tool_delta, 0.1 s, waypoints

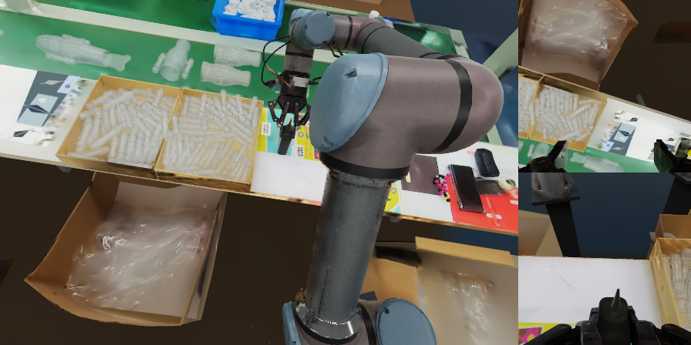R 154 666 509, -4 76 -64, -100 0 7, 31. L -423 333 216, -12 87 47, -97 0 -23, 88. Camera 757, 9 87 49, 99 -11 0

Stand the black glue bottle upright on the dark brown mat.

R517483479500501500469
